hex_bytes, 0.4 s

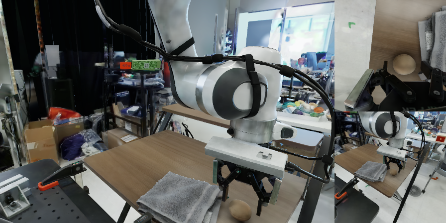R 171 334 398, -3 100 -3, -83 -1 56, 73. Camera 373, 0 27 96, 100 0 0

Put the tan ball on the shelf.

7FB8058958008008002CB
